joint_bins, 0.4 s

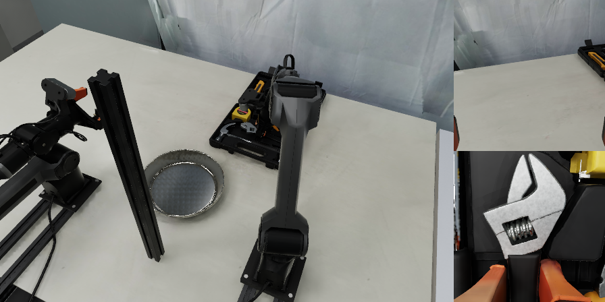R joints 16 128 -91 14 56 -78, 408 -118 31, -2 19 -98, 100 -3 -2, 22. L joints -4 2 -1 1 12 2, 164 276 209, 97 -15 -18, -16 -98 -7, 100. Camera -360 -310 797, 62 25 -74, 39 -92 2

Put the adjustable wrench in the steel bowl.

133 129 120 144 131 128 0 128 128 128 128 128 128 255
